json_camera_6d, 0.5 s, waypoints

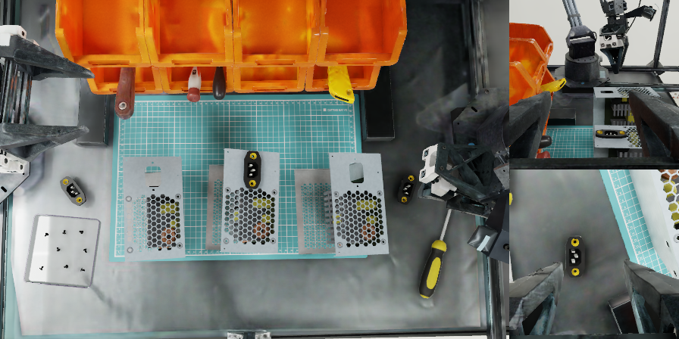R 266 39 647, -27 31 91, -92 -35 -16, 46. L -187 -73 479, 100 1 -2, -2 98 -20, 56. Camera 806, 2 -16 -99
{"right": {"position": [0.266, 0.039, 0.647], "rotation": [-0.266, 0.884, -0.384, -0.924, -0.347, -0.159], "gripper": 0.046}, "left": {"position": [-0.187, -0.073, 0.479], "rotation": [-0.019, -0.201, -0.979, -0.017, 0.980, -0.201], "gripper": 0.056}}

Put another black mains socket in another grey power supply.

{"right": {"position": [0.278, 0.038, 0.727], "rotation": [-0.296, 0.886, -0.358, -0.925, -0.359, -0.125], "gripper": 0.047}, "left": {"position": [-0.187, -0.073, 0.479], "rotation": [-0.019, -0.199, -0.980, -0.017, 0.980, -0.199], "gripper": 0.056}}
